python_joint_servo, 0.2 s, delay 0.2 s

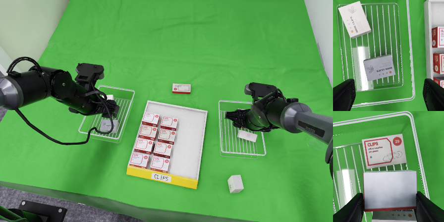R joints 16 108 -57 -27 27 43, 382 -246 62, 35 -9 -93, -10 -99 5, 52. L joints -13 92 -52 -8 36 -4, 324 201 124, 29 -15 -94, -12 -99 12, 71. Camera 12 -38 689, 51 8 -85, 15 -99 0
right.servo_j([0.278, 1.884, -0.995, -0.478, 0.477, 0.744])
right.gripper.move(0.052)
left.servo_j([-0.233, 1.604, -0.904, -0.142, 0.629, -0.075])
left.gripper.move(0.071)

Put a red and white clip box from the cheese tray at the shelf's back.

right.servo_j([0.277, 1.792, -1.090, -0.203, 0.671, 0.570])
right.gripper.move(0.041)
left.servo_j([-0.193, 1.654, -0.957, -0.405, 0.731, -0.063])
left.gripper.move(0.072)
